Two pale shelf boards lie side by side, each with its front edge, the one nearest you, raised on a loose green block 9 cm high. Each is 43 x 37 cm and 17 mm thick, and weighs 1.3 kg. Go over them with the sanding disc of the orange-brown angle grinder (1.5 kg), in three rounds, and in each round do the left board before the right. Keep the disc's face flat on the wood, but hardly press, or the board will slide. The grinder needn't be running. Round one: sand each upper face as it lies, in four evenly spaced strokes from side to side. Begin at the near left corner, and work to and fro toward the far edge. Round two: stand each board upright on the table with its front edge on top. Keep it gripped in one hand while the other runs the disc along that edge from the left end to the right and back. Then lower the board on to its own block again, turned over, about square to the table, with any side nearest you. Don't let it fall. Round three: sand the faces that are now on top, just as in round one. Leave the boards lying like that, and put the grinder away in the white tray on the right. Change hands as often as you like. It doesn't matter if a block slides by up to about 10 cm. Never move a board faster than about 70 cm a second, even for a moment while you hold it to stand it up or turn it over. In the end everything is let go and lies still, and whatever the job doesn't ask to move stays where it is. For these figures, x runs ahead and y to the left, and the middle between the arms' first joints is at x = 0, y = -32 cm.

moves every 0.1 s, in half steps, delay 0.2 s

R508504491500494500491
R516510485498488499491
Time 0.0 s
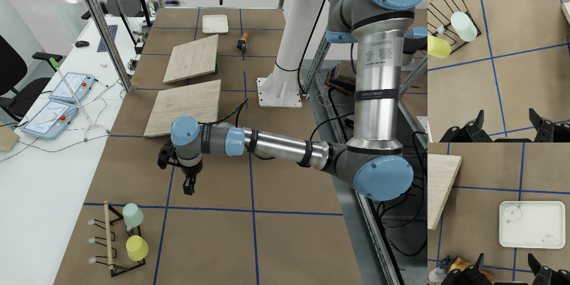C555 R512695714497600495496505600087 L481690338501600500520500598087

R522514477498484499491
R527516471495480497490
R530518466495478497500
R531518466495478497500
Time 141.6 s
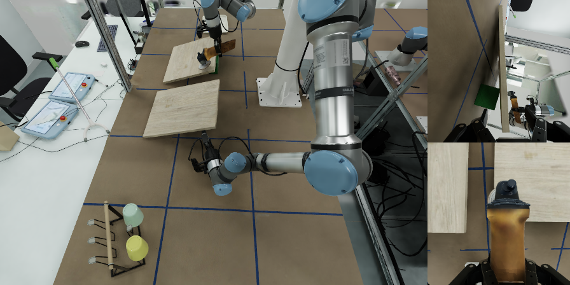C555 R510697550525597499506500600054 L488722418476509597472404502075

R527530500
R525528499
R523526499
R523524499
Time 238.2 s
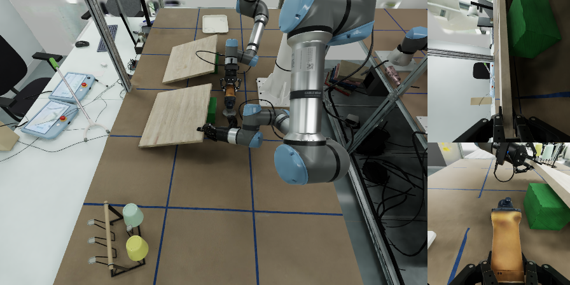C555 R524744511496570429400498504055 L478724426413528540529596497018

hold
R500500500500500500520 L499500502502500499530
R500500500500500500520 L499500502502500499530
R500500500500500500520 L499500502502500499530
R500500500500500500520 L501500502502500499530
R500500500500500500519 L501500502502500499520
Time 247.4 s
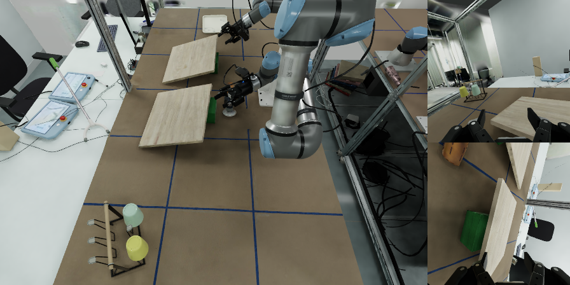C555 R510696591420559506441422479075 L502689440415516449452519586083

R497500518516494512500 L503502511513484500500
R498500515514494511500 L501502510511486501500
R498500513513496509500 L500502508511488501500
R500500513511496509500 L500502508510490499500
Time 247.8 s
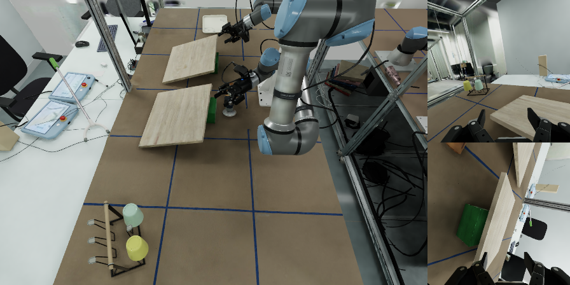C555 R509696593416554508446421472075 L503689442419519444446515583083

R499500511511496507500 L500502508508490500500
R499500511509496508500 L502502508508490500500
R499500511509496508500 L502500506506492500500
R499500511509496508500 L502500506506492500500
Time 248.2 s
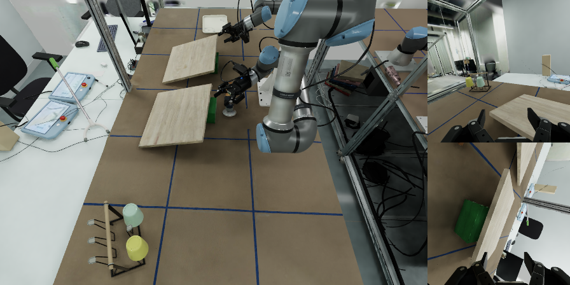C555 R509696594414551509449420468075 L503690443422522442443512581083

R498500509508496506500 L502500506506492500500
R500500508508496506500 L500500506506492500500
R500500508508496506500 L500502506508492500500
R500500508508496506500 L500502506508492500500
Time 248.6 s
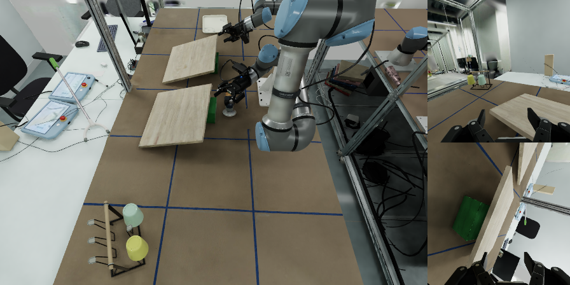C555 R509696595413548509452420464075 L503690444423523440441510580083

R500500508508496506500 L500502506508492500500
R498500509508496506500 L502502506506492500500
R498500509508498506500 L502500506506492500500
R500500506506498507500 L501500504504494501500
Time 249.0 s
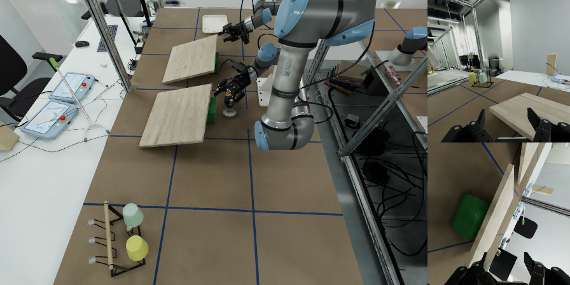C555 R509696596412546509455420461075 L504690445425525439438507578083

R500500506504498505500 L501500502504494501500
hold
hold
hold
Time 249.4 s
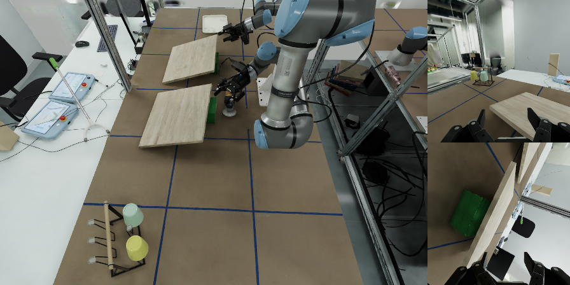C555 R508696597410543510457420459075 L504690445427526437436506577083

R500500513511496509500 L501502510510488499500
R497500524520490519500 L504504520518480499500
R497500526523490520500 L504504522521478500500
R495500533529486527500 L507506529529472498500
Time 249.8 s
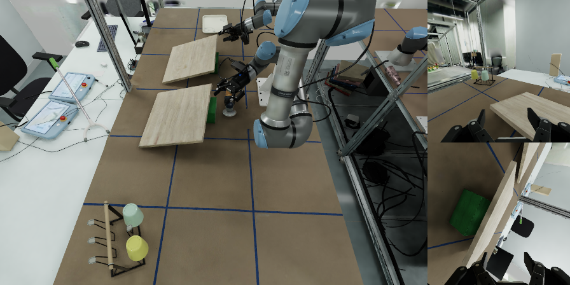C555 R508696598409541509459419457075 L504690446429528436434504575083

R494498535532484530500 L510508534533468498500
R495498531529486527500 L509506531529472498500
R494498535532484530500 L510508534532468497500
R493498538533484534500 L511508536534466496500
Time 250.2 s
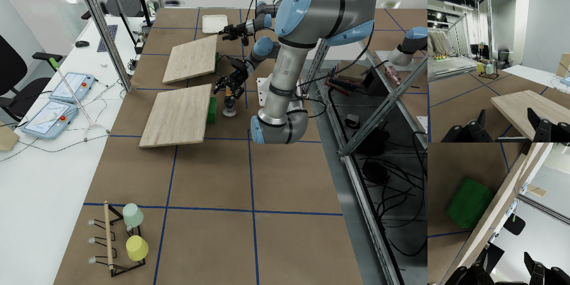C555 R508696602405530508471421446075 L505691449437536431425496566083

R493498533528486529500 L510506533529470498500
R494498535531484533500 L511508536532468497500
R493498538533484534500 L511508538534468496500
R495498531528486529500 L508508533530472497500
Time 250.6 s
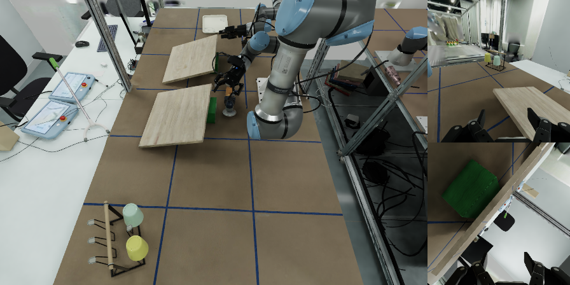C555 R507696606401516505484426434075 L506692453447546429417489555083

R493498533530486531500 L509508537532472497500
R494498535531484533500 L510508539536470495500
R495498531528488529500 L510506533530474495500
R493498533529486533500 L511508536534472494500
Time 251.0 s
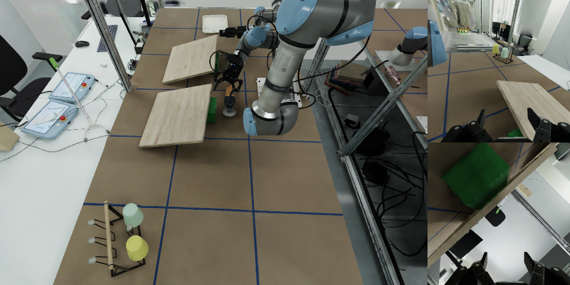C555 R506696610400503500498434425075 L507693457456557430411484542083

R494498535531486534500 L512508540536472493500
R495498531528488529500 L508508535532476495500
R494498535531488533500 L510508539536474493500
R494498535531486534500 L510508541538474493500
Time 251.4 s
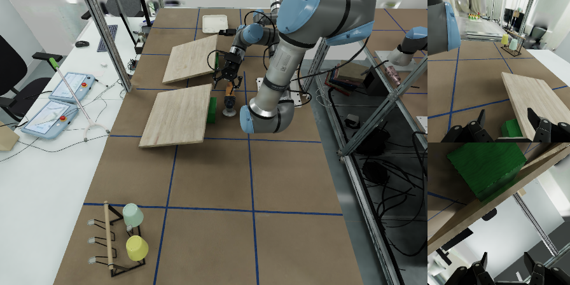C555 R505695614401489494511444418075 L509694462466567434406481529083

R495498531528488529500 L509506537535476492500
R493498533529488533500 L510506541537476491500
R494498535531488534500 L511506543539476490500
R495498531528490531500 L510506539535478492500
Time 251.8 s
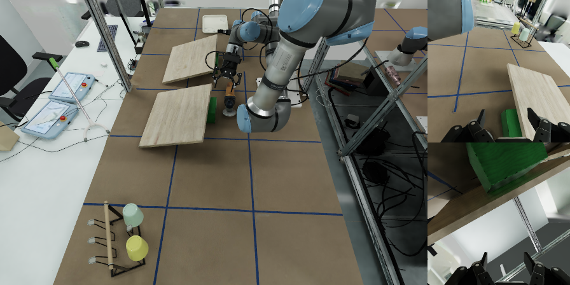C555 R505695618403478486522456413075 L510695466475577442403480516083

R495498533531490533500 L510506541537478491500
R494498535531488533500 L512508540538478489500
R495498531530490531500 L511506538536480489500
R495498526525492526500 L511506538529486491500
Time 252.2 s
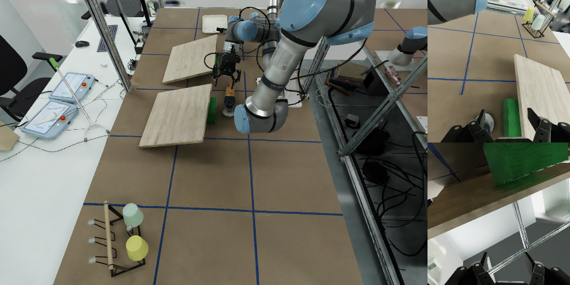C555 R504695622408467479531471410075 L511696472483586453402483503083

R496500522521494521500 L510506541520492492500
R497500518518494518500 L511508543513496494500
R496500516515496514500 L511508545509498495500
R496500516515496514500 L512508547507500496500
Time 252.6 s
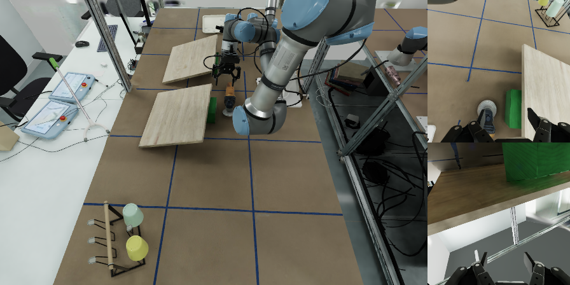C555 R504695625413460472537484408075 L513697476489592462401487496083

R496500516515496514500 L512508548507500494500
R496500516515496514500 L514510548507500494500
R497500511512498511500 L511508538505500494500
R497500511511498509500 L511508538
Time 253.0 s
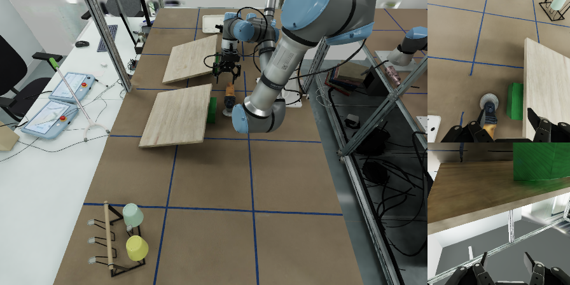C555 R503695627416456468540492409075 L514697482491593465401489495083

R497500511511498509500 L511508538501502498500
R497500511511498509500 L513508542
R497500511512498511500 L514508546499504498500
R497500511512498511500 L514508546499504496500
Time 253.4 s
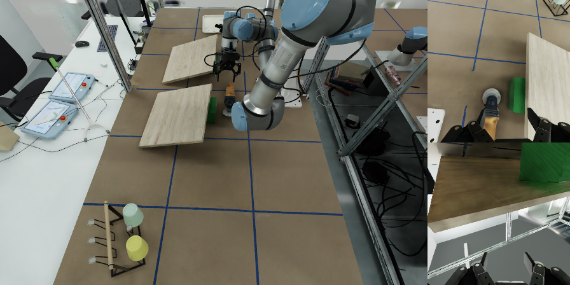C555 R503695628418455465541498409075 L515698487493594466401490495083

R498500513514498512500 L514508548
R498500513514496512500 L514508546499504496500
R498500513512496511500 L514508546
R498500513512496511500 L514510546501504496500
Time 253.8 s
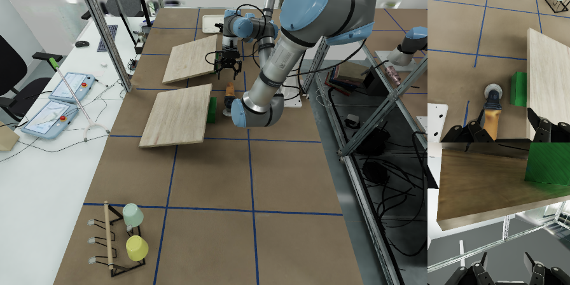C555 R503695630421452461542504409075 L516699492493594466400491496083

R495500512512498511500 L514510546
R495500512514498511500 L514510548501504496500
R495500512514498511500 L514510548
R496500514514498511500 L514510548499504496500
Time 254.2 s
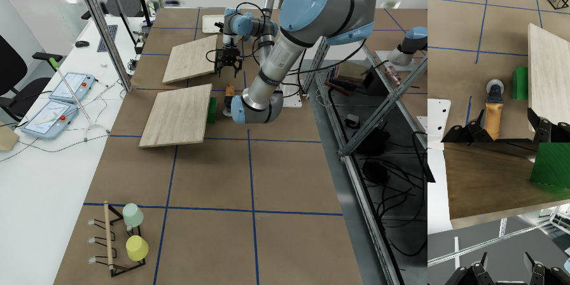C555 R503695631424451458543511410075 L517700498494594467400493497083

R498500513514498512500 L514510548
R498500513514498512500 L514510548499504496500
R498500513514498511500 L514508546
R498500513514498511500 L513512544499504498500
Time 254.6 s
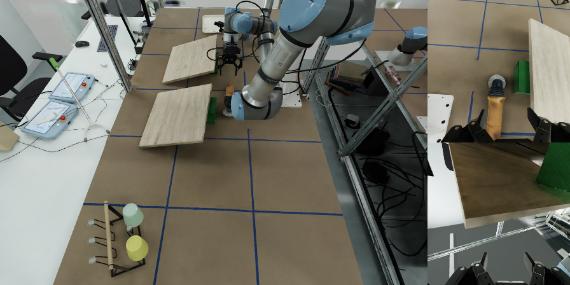C555 R503695633427450454543518412075 L519701503495594466400494498083

R496500514514498511500 L513516544499506498500
R496500514514498511500 L513520544
R496500514514498511500 L513524542499504498500
R496500514514498511500 L513526542499504496500
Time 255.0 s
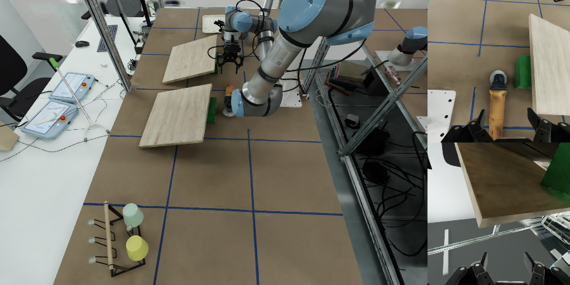C555 R502695634429449451543525413075 L520702509496594466400495499083

R498500513514498511500 L513526542
R498500513514498512500 L513526542501504496500
R497500511514498511500 L512524540
R497502511514498511500 L512530532
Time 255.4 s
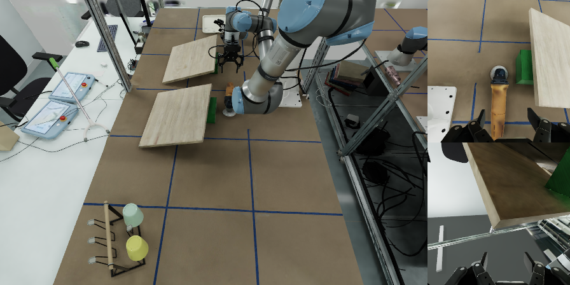C555 R502695636432449447543531415075 L521705514496594466400496501083

R495502512514498511500 L510536526
R496502514516498510500 L508542520499504498500
R496500514516498510500 L507546517
R496500514516498510500 L507548515
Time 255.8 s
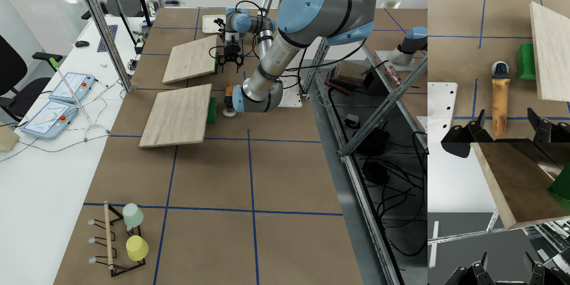C555 R502695637435449444542538418075 L522709518497594467400498502083

R496500514516498510500 L507548515499504498500
R496500514516498510500 L506550513
R498500513513498509500 L507546510
R498502513514500511500 L506548505
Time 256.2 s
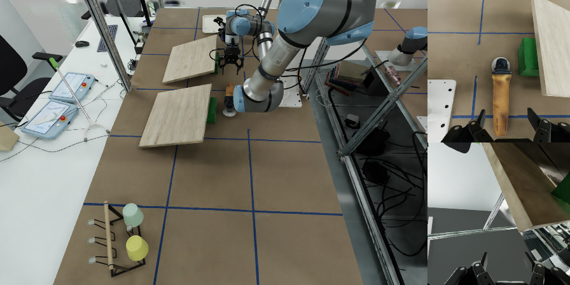C555 R502695638438450440541545421075 L523714520497594467400498503083

R496502516516500510500 L504548501
R496502516516500512500 L503550497499502498500
R495502518518498511500 L502552493
R495500518518498511500 L504554493
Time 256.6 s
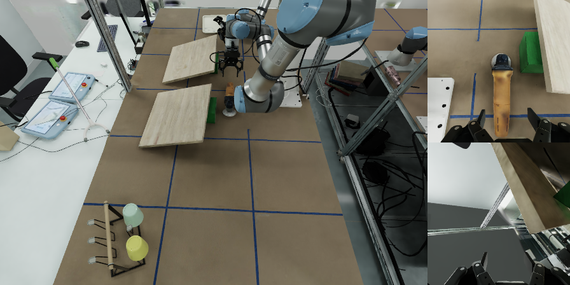C555 R501695640440451436540551424075 L523719521498594467400499503083

R495500518520498511500 L503554491
R496500514516498510500 L504544493
R495502518522498512500 L504544493499502498500
R494502523527498515500 L504546493
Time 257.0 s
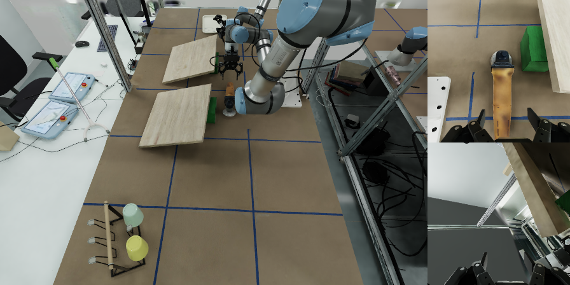C555 R501695642444454432537559429075 L523726520498594467400499504083

R494502529532498517500 L503548491
R494504535539498520500 L504538493
R491504540544498520500 L502528493
R492504536541498517500 L503518495
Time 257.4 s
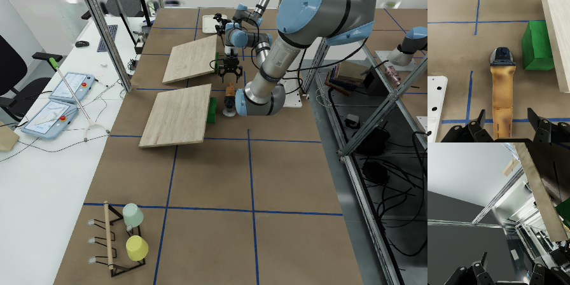C555 R501695645447458426534569436075 L523730520498594467400500504083

R493506538543498516500 L503512495
R491508540544498516500 L503508497
R492508536542498515500 L503506497
R491514538543498512500 L503504497
